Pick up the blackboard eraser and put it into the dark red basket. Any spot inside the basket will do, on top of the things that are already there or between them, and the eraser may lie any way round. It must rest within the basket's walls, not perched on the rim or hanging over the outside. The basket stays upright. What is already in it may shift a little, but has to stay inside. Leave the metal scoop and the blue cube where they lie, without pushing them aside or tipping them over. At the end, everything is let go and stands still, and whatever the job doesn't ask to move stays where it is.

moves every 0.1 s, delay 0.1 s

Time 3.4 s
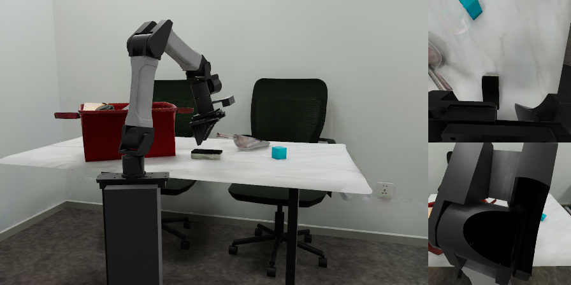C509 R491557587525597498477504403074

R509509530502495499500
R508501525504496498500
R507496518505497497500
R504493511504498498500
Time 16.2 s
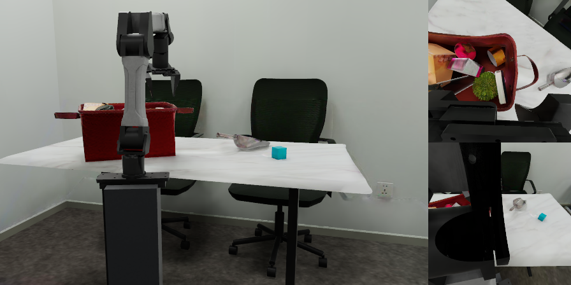C509 R456516602494594533595495531074

R494496486496498505500
R494495487496499505500
R495495487496499505500
R496495488497499504500
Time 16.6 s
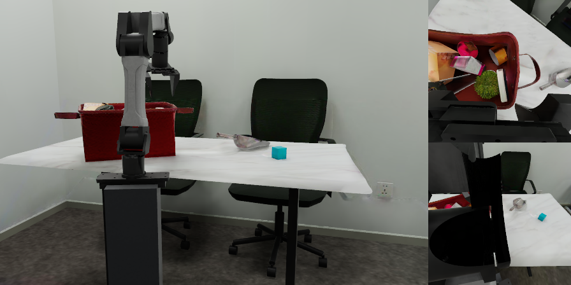C509 R455516600492595531595497533074

R497495492498499503500
R498497495
R499497498
hold
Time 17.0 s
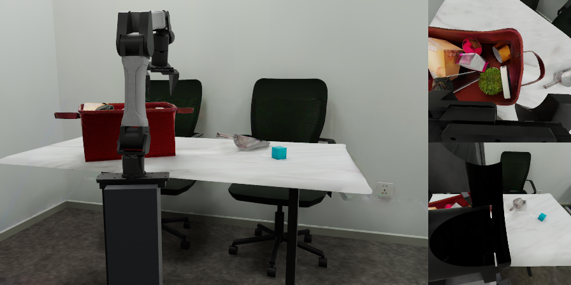C509 R454515597489595528594501533074

hold
R501499502
hold
hold
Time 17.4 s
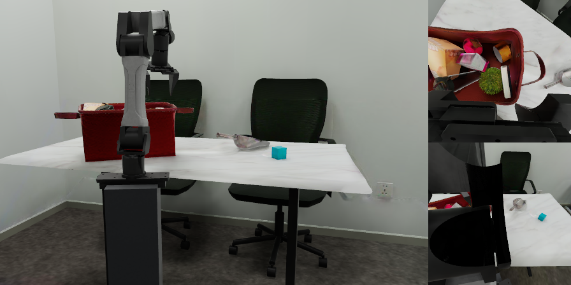C509 R454515597488595528594502534074

hold
hold
hold
hold
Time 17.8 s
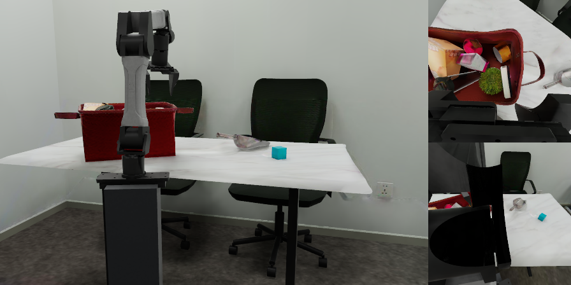C509 R454514597488595529594501534074

hold
hold
hold
hold
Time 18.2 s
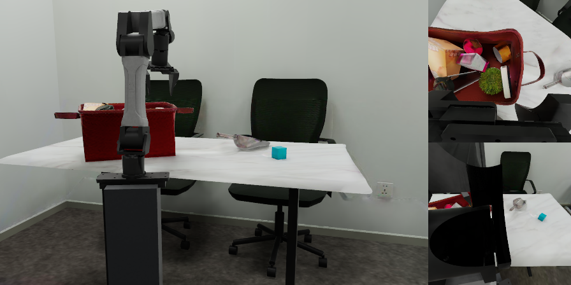C509 R454514597488595529594501534074

hold
hold
hold
hold
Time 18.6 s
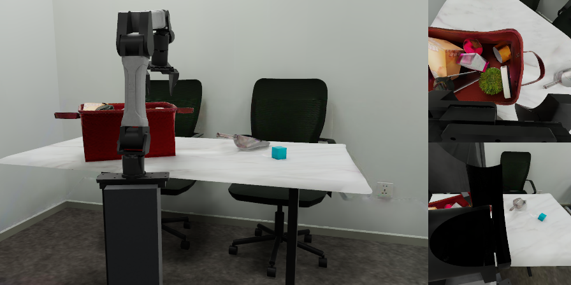C509 R454514597488595529594501534074

done
